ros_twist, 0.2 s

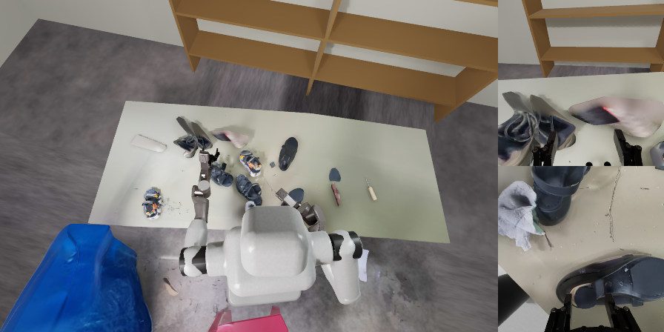R 217 -155 125, 26 22 -94, 63 -78 -1, 42. L 578 235 196, 95 -14 -28, -16 -99 -4, 70. Camera -2 49 1435, 35 -2 -94, -9 -100 -2

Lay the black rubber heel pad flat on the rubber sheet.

right_twist: {linear: {x: -0.002, y: -0.003, z: -0.067}, angular: {x: 0.00, y: 0.01, z: 0.05}}
right_gripper: {position: 0.041}
left_twist: {linear: {x: 0.000, y: 0.000, z: 0.000}, angular: {x: 0.00, y: 0.00, z: 0.00}}
left_gripper: {position: 0.070}
